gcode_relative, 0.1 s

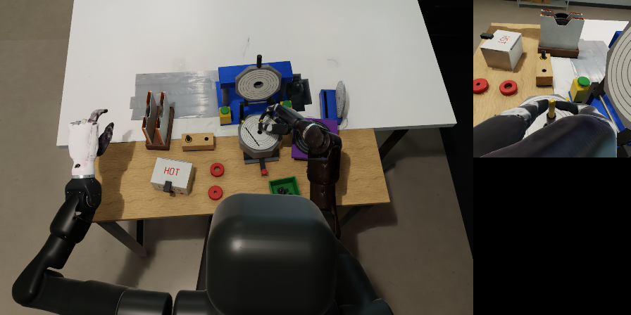R 547 -7 143, 3 87 -49, 100 1 8, 6, tips -19 91 179, -20 120 189, -27 87 128, -44 92 126, -64 97 121. L 482 396 244, 83 -35 -43, 52 25 82, 32, tips -2 101 164, -4 156 169, 13 111 115, 30 104 112, 46 110 111. Camera -16 42 1180, 40 1 -92, 5 -100 1

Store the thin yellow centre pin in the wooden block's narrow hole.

T1 G91 G1 X-14.7 Y3.6 Z10.3 A1.6 B0.9 C4.4 S0.0
T2 G91 G1 X-4.5 Y-5.2 Z-0.4 A-5.6 B0.9 C-1.9 S31.0
